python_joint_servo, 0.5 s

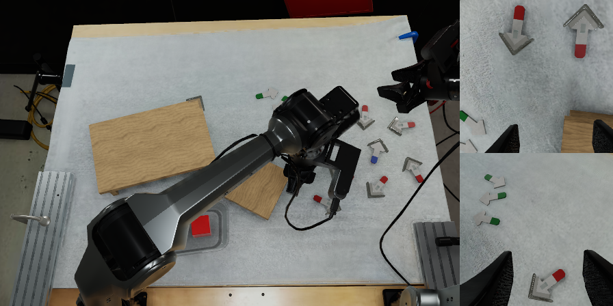R joints -13 99 -72 45 -43 -62, 428 -269 144, 43 59 -68, 72 -68 -13, 50. L joints -53 112 -100 74 1 49, 268 -86 126, 7 -18 -98, -92 36 -13, 50. Camera 18 48 837, 36 2 -93, -1 -100 -2
right.servo_j([-0.221, 1.722, -1.250, 0.785, -0.754, -1.084])
right.gripper.move(0.050)
left.servo_j([-0.917, 1.961, -1.746, 1.290, 0.021, 0.861])
left.gripper.move(0.050)

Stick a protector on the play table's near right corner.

left.servo_j([-0.965, 2.261, -2.170, 1.434, -0.031, 0.945])
